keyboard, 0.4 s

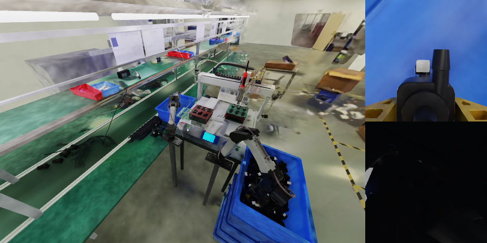R 412 838 266, -20 97 -16, 63 0 -78, 39. L -90 931 1407, -10 91 41, 96 -2 26, 40. Camera 1052, 0 64 77, 100 0 0

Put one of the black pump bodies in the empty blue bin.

R> f3 x11 L> x12
